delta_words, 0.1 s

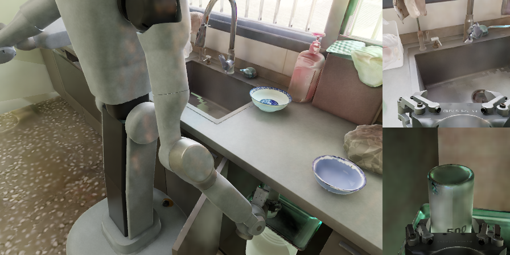R 334 871 702, 51 49 70, 81 0 -59, 72. L -210 458 1232, 75 56 35, 41 2 -91, 102. Camera 596, 0 59 81, 100 0 0

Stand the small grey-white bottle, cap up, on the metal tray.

R down 1 tipaway 0 open 29
